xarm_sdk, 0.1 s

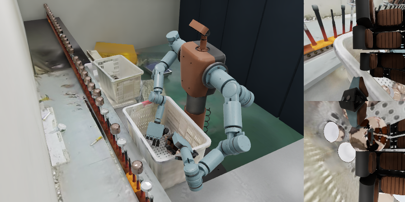R 295 52 65, -39 -59 -71, -75 -24 62, 37, tips -66 -75 104, -80 -125 116, -58 -138 114, -14 -82 63, 5 -92 54. L 361 421 285, 60 -4 -80, -3 -100 2, 5, tips -72 83 100, -71 112 107, -37 87 75, -12 82 61, 8 91 53. Camera 784 1241 1264, -28 -78 -56, -94 34 0
right.set_servo_cartesian([294.8, 52.5, 65.3, 138.9, -20.4, -55.7])
right.set_gripper_position(215)
right.move_thumb(-66.0, -75.4, 103.8)
right.move_index(-80.3, -124.9, 116.3)
right.move_middle(-58.3, -138.2, 114.4)
right.move_ring(-14.2, -82.0, 62.6)
right.move_little(5.4, -92.4, 53.8)
left.set_servo_cartesian([361.5, 420.7, 284.6, 178.5, -37.2, -1.0])
left.set_gripper_position(27)
left.move_thumb(-72.1, 83.3, 99.5)
left.move_index(-71.1, 112.4, 106.8)
left.move_middle(-37.3, 86.6, 74.5)
left.move_ring(-12.1, 82.4, 60.9)
left.move_little(8.5, 91.5, 52.7)

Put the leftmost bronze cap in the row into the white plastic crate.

right.set_servo_cartesian([295.5, 49.5, 64.1, 138.7, -20.9, -55.8])
right.set_gripper_position(0)
right.move_thumb(-66.3, -75.0, 104.2)
right.move_index(-80.3, -125.0, 116.3)
right.move_middle(-58.1, -137.7, 114.3)
right.move_little(5.4, -92.3, 53.6)
left.set_servo_cartesian([361.6, 420.6, 284.6, 178.5, -37.2, -1.0])
left.set_gripper_position(0)
left.move_thumb(-72.3, 82.5, 100.4)
left.move_index(-71.0, 112.1, 106.7)
left.move_middle(-37.3, 86.7, 74.7)
left.move_little(8.5, 91.6, 52.8)
